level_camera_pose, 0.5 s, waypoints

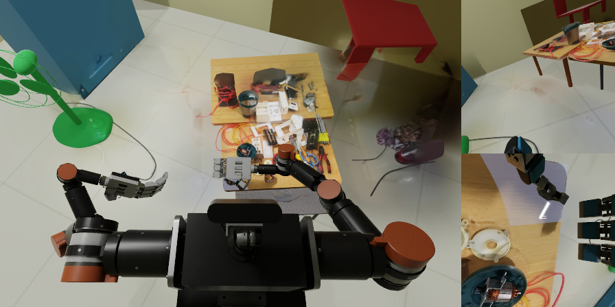R -24 1253 553, 3 95 30, 80 16 -58, 67, tips -100 -55 142, -118 -139 144, -89 -153 141, -64 -172 138. L -470 1143 528, -2 35 94, 100 1 2, 145, tips -104 36 147, -157 205 127, -127 222 126, -95 234 127. Camera 1303, -2 87 49, 100 2 0
R494813388503595530580516442067t500500500i500500500m500500500r500500500 L383786382498535594600501502145t500500500i500500500m500500500r500500500

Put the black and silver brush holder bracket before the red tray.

R494820388503595530580516442070
